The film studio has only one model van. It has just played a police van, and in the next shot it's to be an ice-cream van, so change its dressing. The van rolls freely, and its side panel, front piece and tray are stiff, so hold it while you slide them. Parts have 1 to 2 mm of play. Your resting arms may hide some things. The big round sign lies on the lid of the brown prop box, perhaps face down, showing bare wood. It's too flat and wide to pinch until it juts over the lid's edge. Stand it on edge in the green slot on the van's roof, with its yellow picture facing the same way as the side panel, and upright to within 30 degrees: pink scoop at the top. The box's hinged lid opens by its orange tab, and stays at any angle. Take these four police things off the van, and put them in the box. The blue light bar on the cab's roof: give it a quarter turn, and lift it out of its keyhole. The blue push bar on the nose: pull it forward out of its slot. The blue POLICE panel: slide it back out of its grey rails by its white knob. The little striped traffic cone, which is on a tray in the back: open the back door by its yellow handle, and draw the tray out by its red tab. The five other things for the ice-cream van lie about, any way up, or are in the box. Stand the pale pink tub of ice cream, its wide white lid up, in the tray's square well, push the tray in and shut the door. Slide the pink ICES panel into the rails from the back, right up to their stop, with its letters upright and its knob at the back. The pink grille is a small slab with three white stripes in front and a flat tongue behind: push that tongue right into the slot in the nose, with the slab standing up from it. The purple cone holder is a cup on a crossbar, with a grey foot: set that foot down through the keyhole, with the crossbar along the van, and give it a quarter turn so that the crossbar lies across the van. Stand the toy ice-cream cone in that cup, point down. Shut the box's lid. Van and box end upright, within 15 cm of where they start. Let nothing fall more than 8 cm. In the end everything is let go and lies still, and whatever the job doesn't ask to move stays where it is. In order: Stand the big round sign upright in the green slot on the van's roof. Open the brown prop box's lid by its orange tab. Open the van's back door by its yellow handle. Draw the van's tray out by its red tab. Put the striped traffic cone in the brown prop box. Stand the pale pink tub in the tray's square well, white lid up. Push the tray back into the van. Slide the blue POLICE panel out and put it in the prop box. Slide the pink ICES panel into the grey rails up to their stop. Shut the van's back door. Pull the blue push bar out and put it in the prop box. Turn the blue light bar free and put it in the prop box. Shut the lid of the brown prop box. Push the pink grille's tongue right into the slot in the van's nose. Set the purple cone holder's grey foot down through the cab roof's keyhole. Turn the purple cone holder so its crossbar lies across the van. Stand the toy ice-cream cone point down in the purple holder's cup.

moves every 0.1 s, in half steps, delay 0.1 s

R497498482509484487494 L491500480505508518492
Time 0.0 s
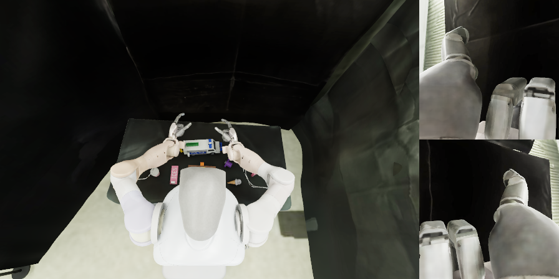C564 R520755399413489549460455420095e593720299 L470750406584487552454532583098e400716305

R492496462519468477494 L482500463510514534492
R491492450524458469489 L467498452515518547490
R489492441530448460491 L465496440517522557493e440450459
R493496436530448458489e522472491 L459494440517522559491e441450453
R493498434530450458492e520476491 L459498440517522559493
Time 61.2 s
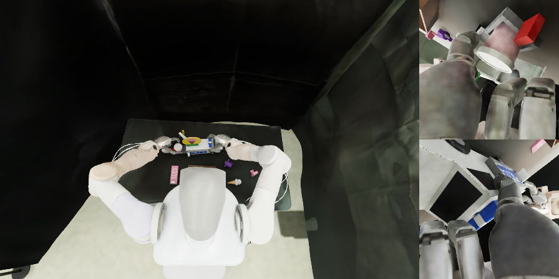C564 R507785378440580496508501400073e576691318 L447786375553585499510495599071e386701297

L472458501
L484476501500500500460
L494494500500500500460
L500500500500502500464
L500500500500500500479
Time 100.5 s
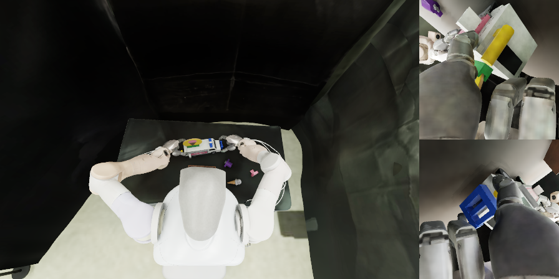C564 R529797382441580491516501401068e582705313 L462785371557582511482500598074e387700298

R498500500500500500462
R498500500500500500462
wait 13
R506500500
R514500501
R520500503500498500466
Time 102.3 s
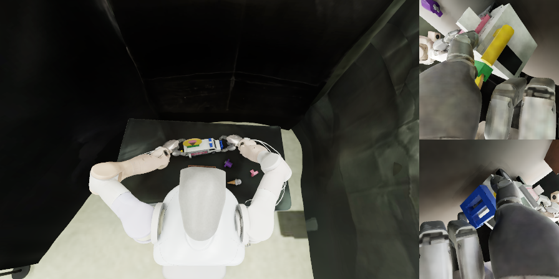C564 R529796382441580491516501401054e582706313 L462785371557582511482500598074e387700299

R526500505500500500485
R528500505500500500485
R528500505500500500485e515514487
R522500505e515516487
R518502503
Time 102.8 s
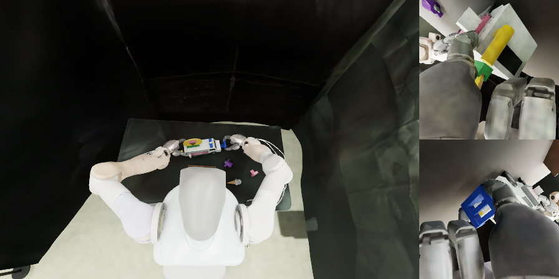C564 R536797384441580491517501401044e585707311 L463785371557582510482500598074e387700299

R506500500
hold
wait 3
R513476479507492490490
R528452458513484479490
R537430446517478473490
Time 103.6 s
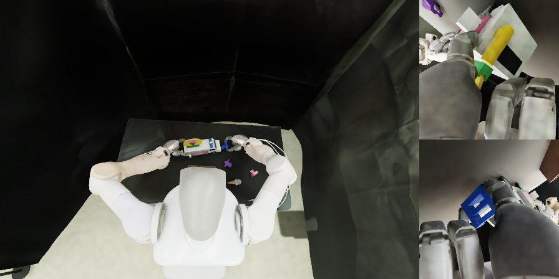C564 R538795381444583491520502402044e588705310 L463785371557582510482500598074e387700299

R536418430518472469490
R502422422509470474490
R466432418499470480490e526432461
R440448419491470486490e507452480
R424462424485472491490
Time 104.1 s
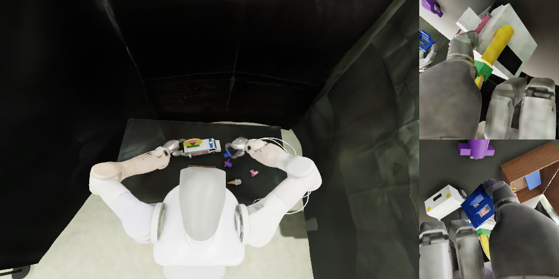C564 R538775358471594485549501413044e599679300 L463785371557582510482500598074e387700299

R412476429489468491490
R406484433493466490490
R399506447504458492490
R394526460514450493490
R392542468518448495490
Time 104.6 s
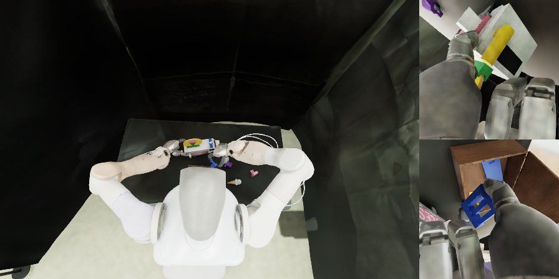C564 R512772341487596474576493435044e587673308 L463785371557582510482500598074e387700299

R393550476522446497490
R423558482516462499490
R455564488508478500490
R480562493504490500490
R494558496
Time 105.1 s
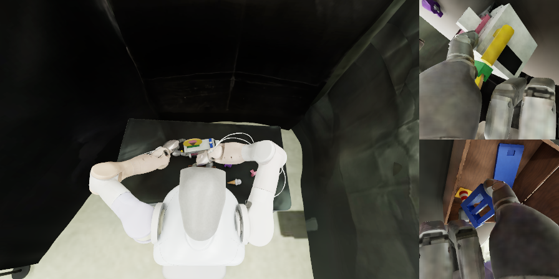C564 R492787336496599485593498465044e567681320 L463785371557582510482500598074e387700299

R500546498
R500534498
R500516500
hold
hold
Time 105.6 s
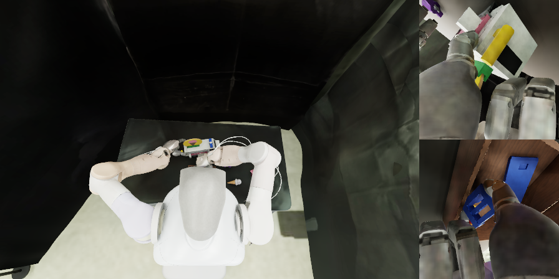C564 R492796336496599486594498465044e564688321 L463785371557582510482500598074e387700299

hold
R498500500500500500520
R498500500500500500520
R500500500500500500511
hold
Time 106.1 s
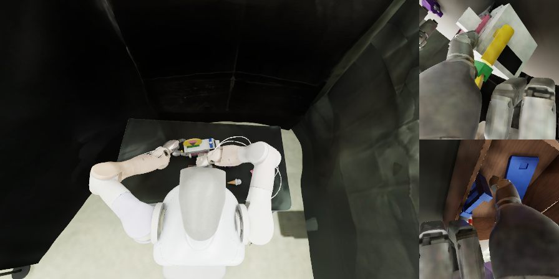C564 R492796336496599486594498465058e564688321 L463785371557582510482500598074e387700299

hold
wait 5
R500482500
R500464500
R505446512504496500500
R509434524510494501500
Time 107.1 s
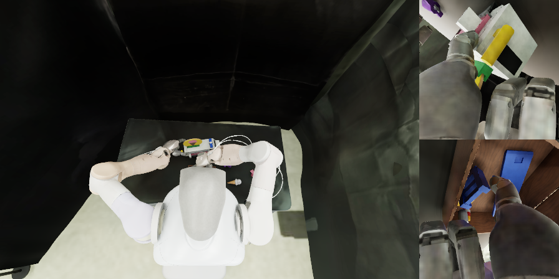C564 R492790336496599486594499466059e566684320 L463785371557582510482500598074e387700299

R523442557526484503494
R535454584538474504494
R537460592540468502491
R537460592540466498494
R535460592538464494492
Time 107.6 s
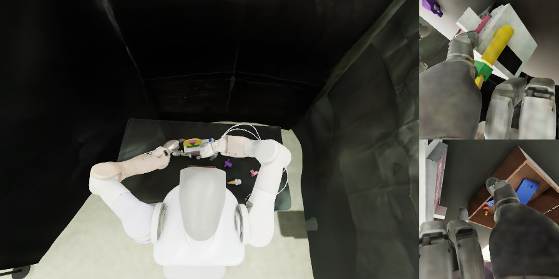C564 R500776355494599515599508488049e569674318 L463785371557582510482500598074e387700299

R535460592536462492494
R528470571528470493500
R521478551520478493500
R511490525510488497500
R502498504
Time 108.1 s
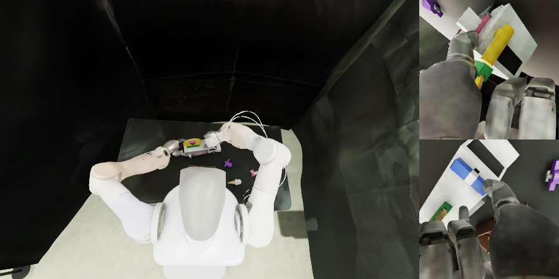C564 R507768374492592538599501517042e567671317 L463785371557582510482500598074e387700299

hold
hold
hold
R500512506
R501522510
R499530510
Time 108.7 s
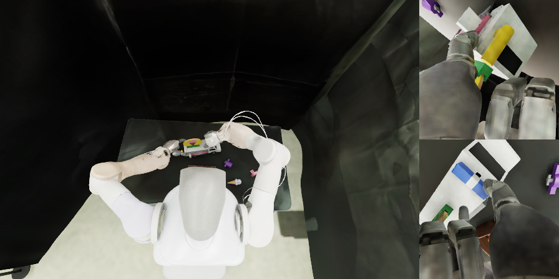C564 R508769375492592539598501518042e567672318 L463785371557582510482500598074e387700299

R499534512
R498530508
R498522506
R498514506
R498510504
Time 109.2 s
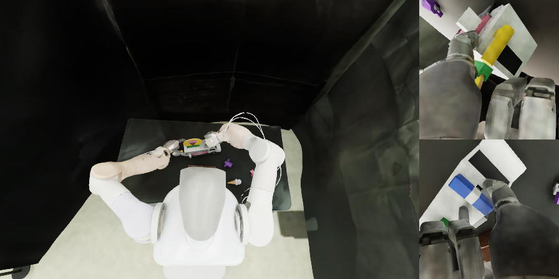C564 R507777378492592539598501518042e564679320 L463785371557582511482500598074e387700299

R500508502500500498460
R502506500500500498460
R500500500500500500488
R500502498500500500488
R500502498500500500488
